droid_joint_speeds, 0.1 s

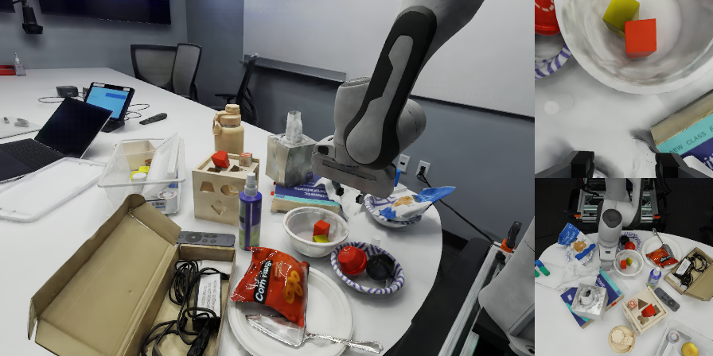R joints 38 17 -38 -156 1 168 -47, 383 -48 104, -3 -18 -98, 100 4 -4, 43. Camera 81 568 459, 62 -64 -44, -70 -71 6

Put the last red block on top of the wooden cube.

[-0.40, 0.01, 0.65, 0.02, 0.47, 0.08, -0.37, 0.45]
